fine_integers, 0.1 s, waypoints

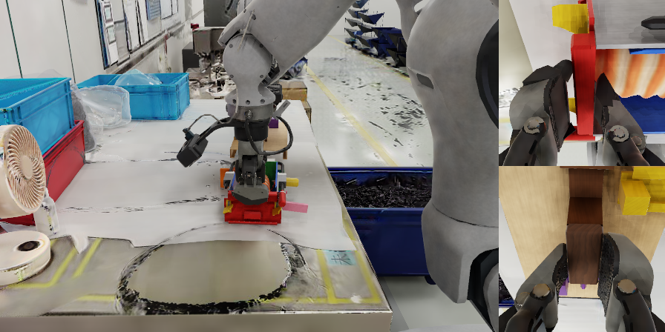R 399 -213 108, 0 0 -100, 100 -10 -1, 23. L 429 95 60, -1 -1 -100, -9 -100 2, 14. Camera 447 791 400, -2 -93 -38, -100 2 0
39863,-21263,10769,-23241,-21047,18,2331,42944,9522,5955,31237,-1449,-196,1380

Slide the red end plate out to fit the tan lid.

40004,-19920,10556,-23250,-21037,18,0,42982,9426,5899,31218,-1494,-161,2680
